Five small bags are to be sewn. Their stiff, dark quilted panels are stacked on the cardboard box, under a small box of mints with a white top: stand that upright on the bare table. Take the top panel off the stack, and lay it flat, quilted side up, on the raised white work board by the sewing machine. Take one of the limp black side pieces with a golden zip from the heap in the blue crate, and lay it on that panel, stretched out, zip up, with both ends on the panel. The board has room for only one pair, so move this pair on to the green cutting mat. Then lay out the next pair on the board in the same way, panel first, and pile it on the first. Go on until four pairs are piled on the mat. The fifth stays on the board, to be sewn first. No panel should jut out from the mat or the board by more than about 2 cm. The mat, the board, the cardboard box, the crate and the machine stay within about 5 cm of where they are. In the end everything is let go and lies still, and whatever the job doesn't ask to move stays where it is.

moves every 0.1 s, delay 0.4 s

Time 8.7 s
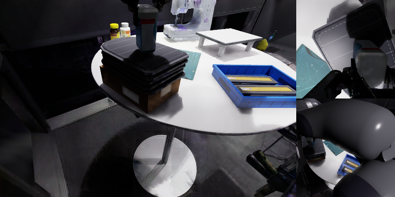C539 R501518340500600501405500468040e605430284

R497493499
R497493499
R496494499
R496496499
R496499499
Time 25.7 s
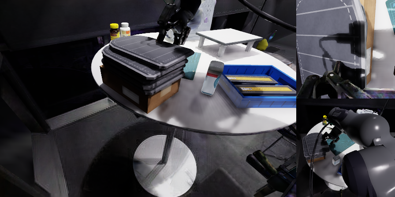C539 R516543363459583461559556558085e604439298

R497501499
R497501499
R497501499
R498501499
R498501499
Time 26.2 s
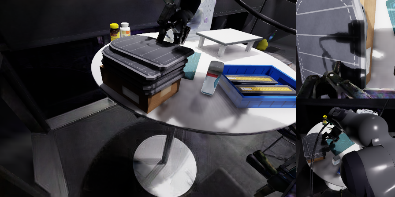C539 R516543363460583461559556558085e603439298

hold
hold
hold
hold
R500493500
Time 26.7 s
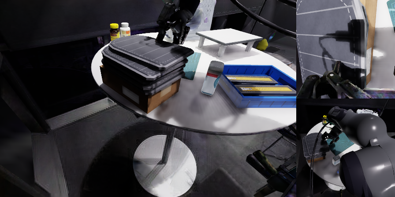C539 R515543363460583460558556559085e603440297

R500486500
R500483500497500502500
R501481501495500504500
R501483504490500509500
R501485506486499513500
R502488509482498517500
R501490511481497518500
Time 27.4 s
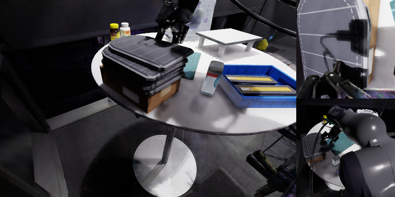C539 R515541363460582459557557559085e603440298

R499491512481497519500
R496490511481497519500
R495489510481497519500
R495488510481497519500
R494490508485498515465
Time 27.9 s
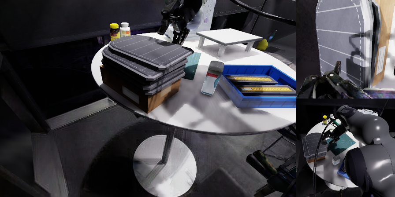C539 R515538363449565443546576547085e605446306

R494493507489498512465
R495492506494499507469
R496490504497499504479
R498488504499500502489
R500486504
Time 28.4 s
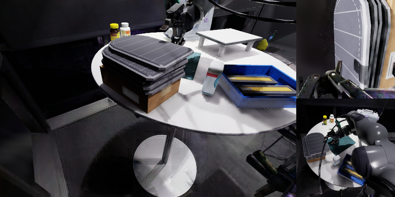C539 R514537364441540430527592529082e607458317

R501487505
R502488504
R503490503
R503493502
R502496500
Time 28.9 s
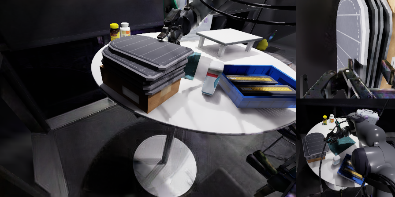C539 R513538364440533428522594525050e608464320

R501497499
R500499498
R500499497
R501501498
R502502498
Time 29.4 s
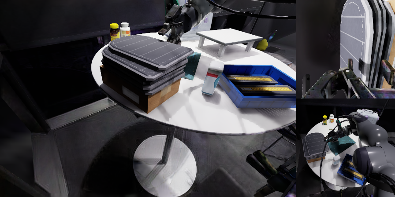C539 R513536366438532428520595525050e609463321

R502503498
R501502498
R501502499
hold
hold
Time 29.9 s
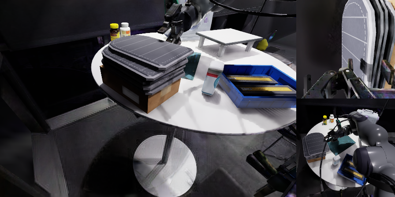C539 R513535366439532428521595524050e609463321

hold
hold
R500500500501500500460
R499501500501500500460
R499501500501500500460
R500502501501500500464
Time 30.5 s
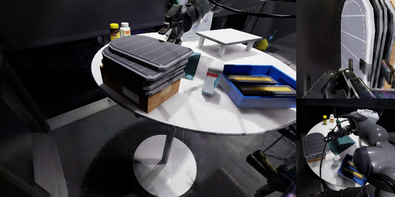C539 R513535365439532428521595524050e609463321

R500502501501500500475
R500501502500500500485
R500501502500500501486
R500501502500500501486
R500501502500500501486
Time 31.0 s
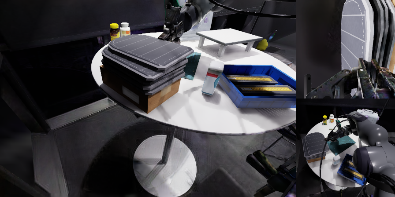C539 R513535365439532427522595524015e609462321

R500501502
R500501502
R500501502
R500501501
R500493501
R499485501
R499478501
R499472501
R499474499
R499479498
R500485496
R500489496497500499490
R500490495497500499490
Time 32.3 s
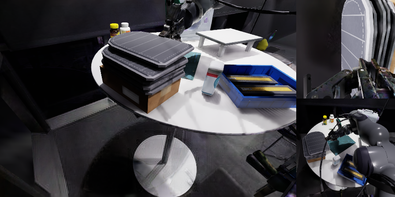C539 R513533366439533428521594526015e609461320

R500490495497500499490
R500490495497500499490
R500492496
R500495497
R500498498
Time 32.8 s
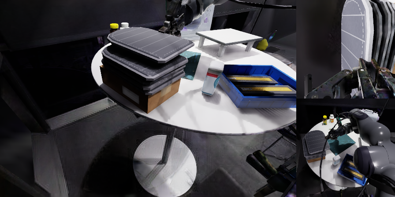C539 R513530366439534429521594527015e610460320

hold
hold
hold
hold
R499499501
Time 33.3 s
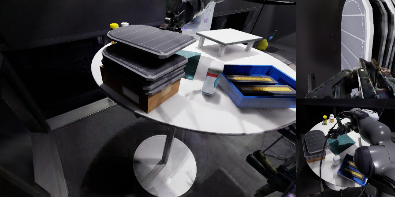C539 R513528365439533428522594525015e610459319

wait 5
R509499507500504501490
R518498514500508501490
R530497521501512500490
R539496525501515500490
R541496524502516500490
R541496523502517501490
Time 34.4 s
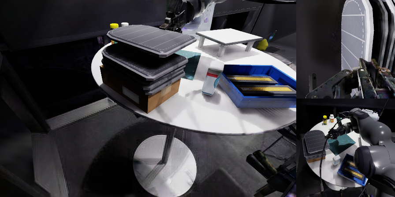C539 R514528366438532428522595523015e611458319

R541497521503517501490
R540498519503517500490
R541499519503517500490
R541499519503517500490
R540499519503517500490
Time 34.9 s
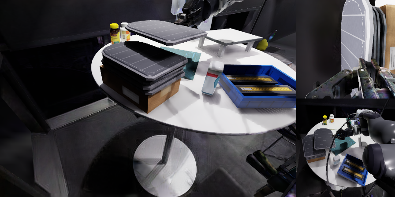C539 R527526376426531441526595518015e618450318

R541499519503517500490
R542499520503517500490
R541499520503517500490
R542499520503517499490
R542500520503517499490
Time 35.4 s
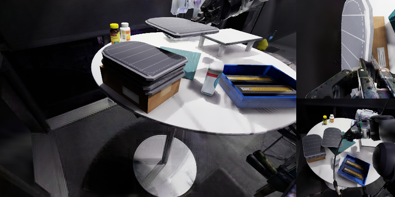C539 R543525385415531458529595512015e625441314

R540500519503517499490
R541500520503517500490
R542500520503518499490
R539500519503517499490
R540501519503517499490
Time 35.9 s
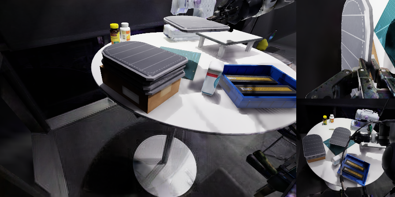C539 R559525393408531478531595504015e631435310

R540501519503518499490
R537501518503516499490
R538502518503517499490
R540502519503518498490
R534501516503516498490
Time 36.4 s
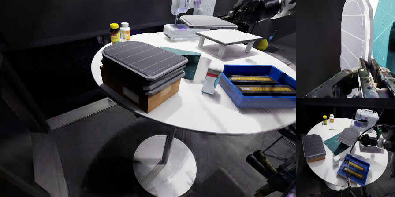C539 R573526400405531498531595497015e635431306

R536502516503517498490
R538502518504519498490
R531502515504515498490
R533503515503517498490
R535504517503519498490
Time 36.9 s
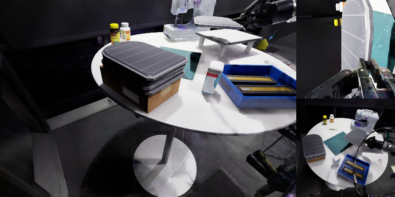C539 R587527407407532520530595489015e638428303

R538506518503523497490
R539508517503524497490
R536509515503524497490
R532509513503524497490
R526510512502524497490
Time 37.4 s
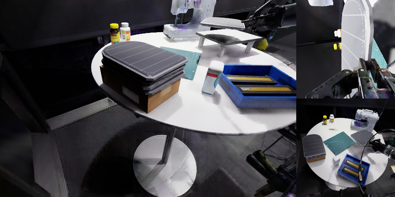C539 R600530413415531541526595482015e640426301

R520511510502523496490
R513512508502523496490
R510512507502522496490
R505513506501516496490
R502513505501510496490
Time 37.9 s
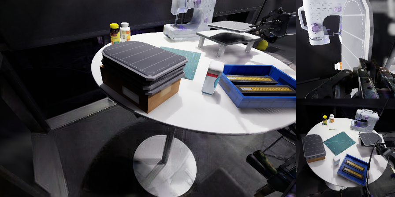C539 R615535419434531568519595475015e640425299

R501512506501505496490e498505508
R501511508502503496490e500506510
R501509509502501496490
R502509510502500496490
R501509510502500496490
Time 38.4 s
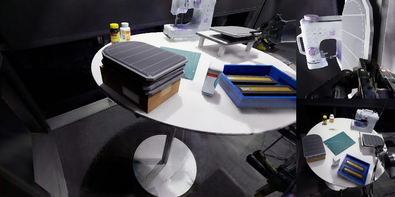C539 R619541419455532584511595470015e637425298

R500509510502499496490
R499509511503499496490
R499508511502499497490
R499508511502499497490
R499507510502499497490
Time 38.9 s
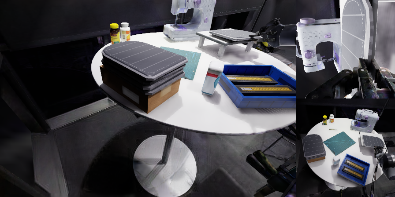C539 R620544419458533585510594469015e637426300

R499507510502499497490
R499507510502499497490
R500507510502498497490
R500506510501499497490
R499505508
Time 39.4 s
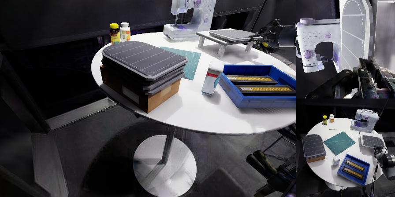C539 R620545419458532585511595469015e637426300

R499503506
R499502502
hold
hold
R501500498
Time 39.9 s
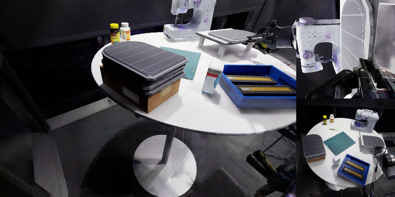C539 R620546421458532585513595471015e637428302

R501500498
R501500498499500500514
R501500498499500500512
R501500498499500500512
R500498499
R499496500
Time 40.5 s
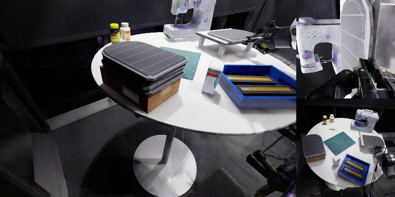C539 R619546422458532585514595471015e637428303

R499496500
R499496500
R499496500
R499496500
R499496500
R499496500
R499501500500499500500
R500507500498499499500
R500513500496500498500
R500518500495500498500
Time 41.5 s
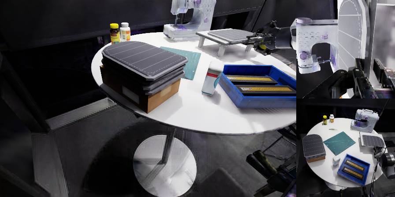C539 R620547421459533585514594470027e637428303

R500522500493500497500
R499525501493500497500
R499530501491500496500
R499535500490500496500
R499539500489500496500
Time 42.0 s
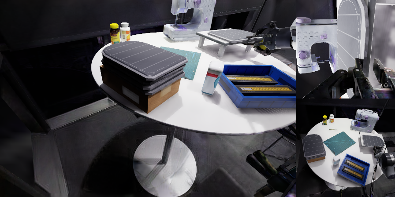C539 R620548421459534584515594469027e637428303

R500544498489499495500
R500549497488499495500
R500554496487500494500
R503555490487500494500
R506556483488500495500
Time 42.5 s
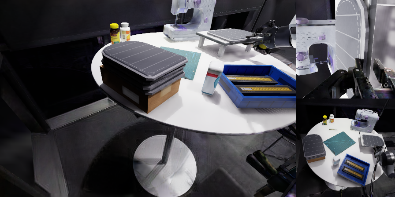C539 R620548422459537584516593467027e636428303

R509553475488500495500
R512551468489499495500
R513547462490494491500
R513544456491488487500
R513541452492483484500
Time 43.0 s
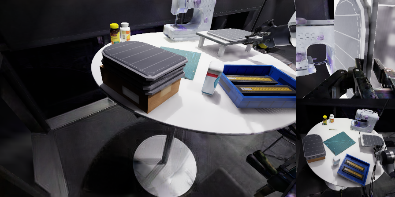C539 R619548423459539583517592465027e636428303

R510536451494480482500
R506531453495478482533
R503527456497477481534
R501522461499476482530
R501511468501476483521
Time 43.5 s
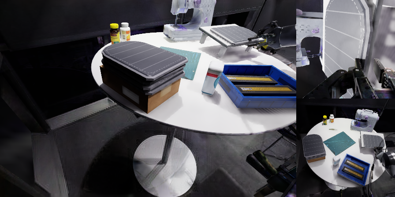C539 R622549418454543578528590466027e638427302

R502501476503477484511
R502494479505477485500
R501492481505477486500
R501492480505477486500
R499493481505477486500
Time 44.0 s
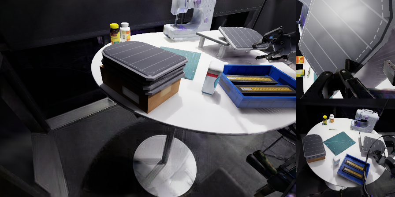C539 R623556406444556561555580477060e639426300

R499494481505476486500
R498495481505476486500
R497495482505476487500
R496496483505476487500
R495496484505476487500
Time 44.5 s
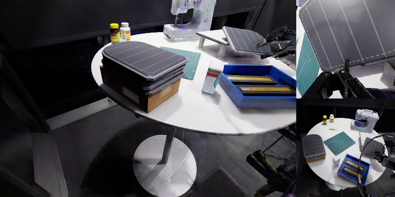C539 R623554400439564546572569499061e641424297

R494496484505476487500
R493496484505476487500
R493496484505476487500
R492496484505476487500
R492497484505477486500
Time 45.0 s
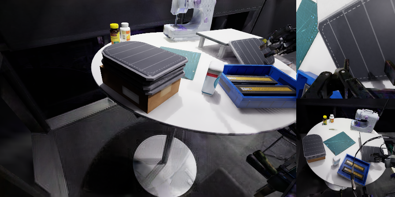C539 R622553394439573531579556525061e641422294

R492497483505477486500
R492497481505477486500
R492497479505476486500
R491496475505476486500
R490496473505476486500
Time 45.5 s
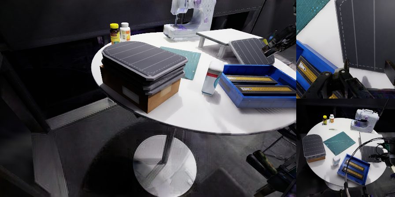C539 R619551388444582516575541551061e640420290

R489495471505477487500
R488494469505477487500
R488494470504480488500
R488494471504482490500
R486493468504482489500
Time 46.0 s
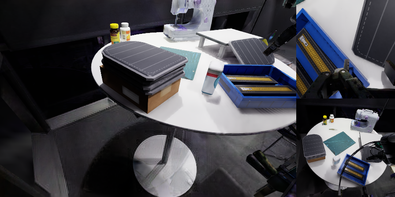C539 R616550382457590505562526574061e639418285

R484492464504481489500
R481491459504480488500
R478489456504479488500
R478488453504480488500
R478487453504481489500
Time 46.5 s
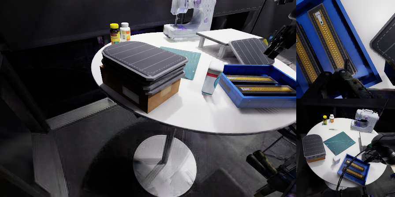C539 R612548372471596499542514590061e640416278

R483489461504486492500
R486490464503488493500
R489492468502490494500
R490493470501491495500
R490494473500492495500
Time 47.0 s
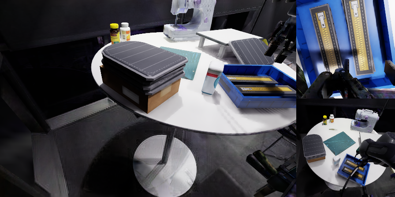C539 R604545358487599497517505598061e642413267

R492495476500493496500
R495496481500496497500
R496497483499497498500
R496497484499497498500
R496497484499497498500
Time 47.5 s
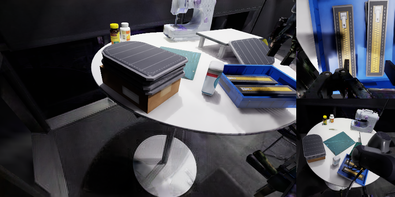C539 R599542349495600500504500600061e645412259

R495497484499497497500
R495497483499497497500
R495497484499498498500
R497498487
R498499490
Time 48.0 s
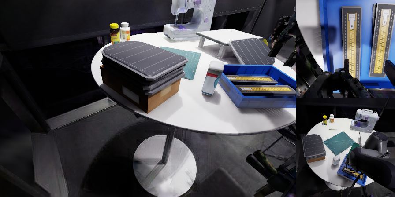C539 R598541346498600501498499600061e646412256

R499499491
R499500492
R499500492
R499499494
R500499496
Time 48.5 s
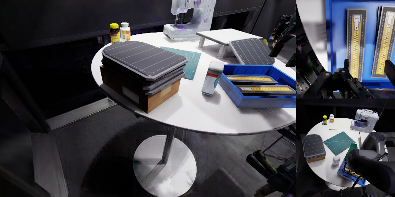C539 R597540344499600501496499600061e647412254

hold
hold
hold
hold
hold
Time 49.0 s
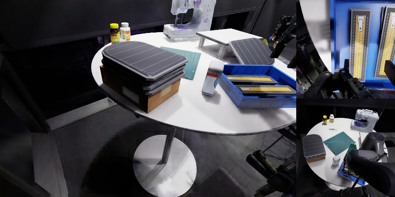C539 R596540342500600500496500600061e647412254

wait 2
R500512500
R500523499
R500536500
R499543502500500499500
R498543503
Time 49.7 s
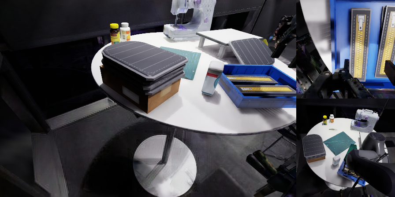C539 R597540341500600500496500600061e647412254

R497539504
R496533505
R495527505
R495522505
R495518505
